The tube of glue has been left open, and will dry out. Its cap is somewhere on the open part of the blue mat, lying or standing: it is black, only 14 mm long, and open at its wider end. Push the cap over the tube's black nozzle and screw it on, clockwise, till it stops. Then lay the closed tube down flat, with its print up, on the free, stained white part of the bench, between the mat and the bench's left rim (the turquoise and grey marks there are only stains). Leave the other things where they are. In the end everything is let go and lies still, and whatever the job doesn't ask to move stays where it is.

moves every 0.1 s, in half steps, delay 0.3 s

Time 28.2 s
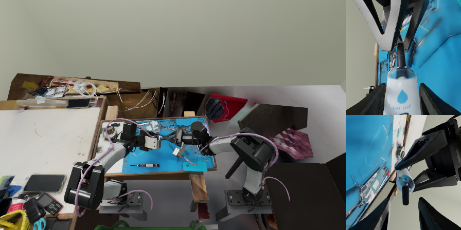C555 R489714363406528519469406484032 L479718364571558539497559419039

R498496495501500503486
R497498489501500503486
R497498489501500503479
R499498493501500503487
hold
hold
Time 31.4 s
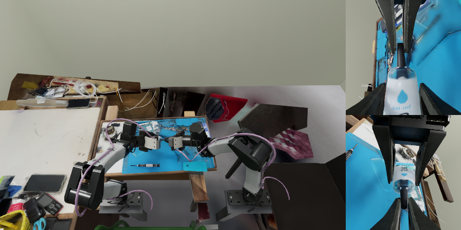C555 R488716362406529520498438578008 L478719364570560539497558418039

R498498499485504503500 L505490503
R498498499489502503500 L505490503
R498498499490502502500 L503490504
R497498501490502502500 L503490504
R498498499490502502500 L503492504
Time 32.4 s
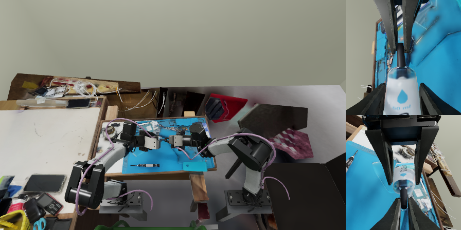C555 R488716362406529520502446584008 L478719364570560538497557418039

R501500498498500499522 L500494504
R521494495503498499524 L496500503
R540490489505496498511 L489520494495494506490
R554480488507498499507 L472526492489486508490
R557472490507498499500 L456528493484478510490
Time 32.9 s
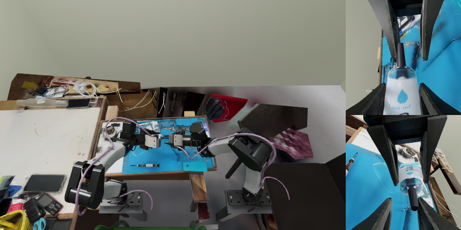C555 R488716362406529520503450587037 L480715365575554539496561421039

R570458487510496498500 L435530491476466508490
R583448487510496498500 L413538486465456506490
R597442483510496498507 L396546479454448505490
R597444479508496497507 L387552470446444503490
R585462477505496494506 L385556465440442502490
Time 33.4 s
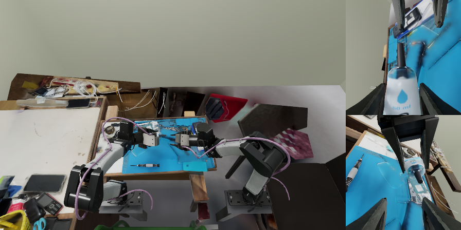C555 R499709359406528520503451587041 L474711367571553546506561421039

R573476477504494493500 L386554463439442500490
R553496481502494492500 L388546464442442499490
R542508484502494492500 L389540466442442499490
R525516486502494492500 L391540463443442497490
R516514490503496495500 L393542462443442497490
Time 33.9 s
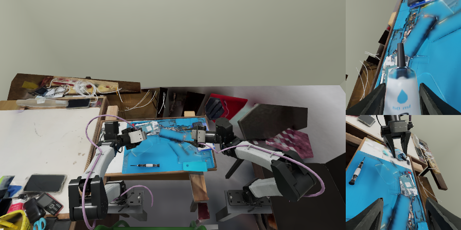C555 R515695357406526521505449586049 L451713367553563557540540418039

R510512494506496497500 L396552457439442495490
R510508498508498497500 L397556455438442492490
R509506500510500498500 L398560453438442492490
R508506502510500498500 L398562453441442492490
R506504501510500498500 L410574453443446493490
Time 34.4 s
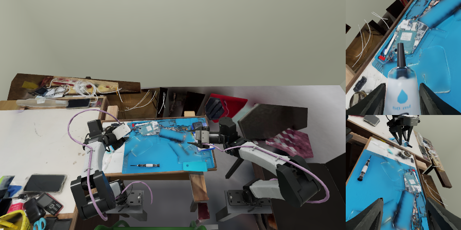C555 R517697355406529518502451587049 L429714367535574558570521431039

R503498504507500499500 L419582453446450492490
R501496503 L445594455454462494490
R501496503 L463600458463472494490
L481586463471482499490
L492580460474486498490
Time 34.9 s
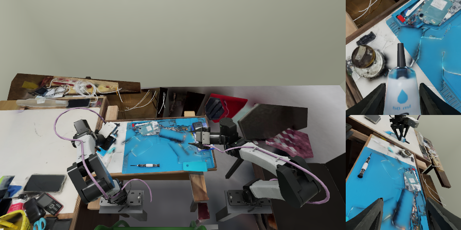C555 R518697355406529519501448586049 L413723366523584550587505451039

L498570461479490498490
L500568462479492498490
L502570458479494498490
L504570459479496498490
L504568457479496498490
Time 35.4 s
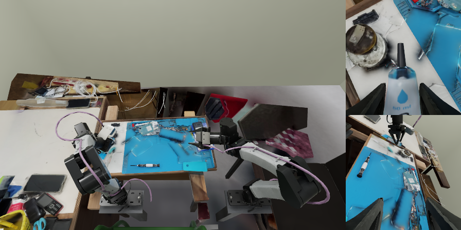C555 R518697355406529519501448585049 L411731366520585549590503457039

L504568457479496498490
L504564457479496498490
L507562456479496498490
L507558456479496498490
L508554455479496498490
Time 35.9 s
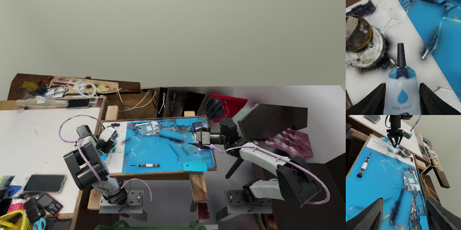C555 R518697355406529519501448585049 L410737366520585548590503457039

L508552455479496498490
L509548453479496498490
L509546453478496495490
L510544451478496495490
L510542451476496494490
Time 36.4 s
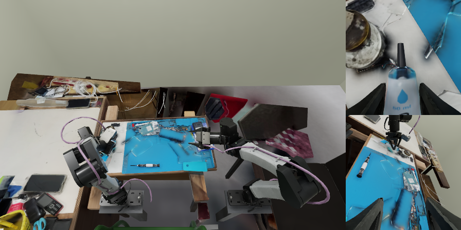C555 R518697355406529519501448585049 L410739367519585549590504457039

L512542452476496494490
L513542450476496494490
L513536455478498495490
L510524464484498496490
L505510482491500500490
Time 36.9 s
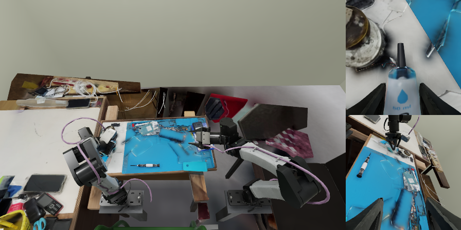C555 R518697355406529519501448585049 L410743364520587546591501458039

L502504492
L503502495
L503502495
L502502496
L502502496
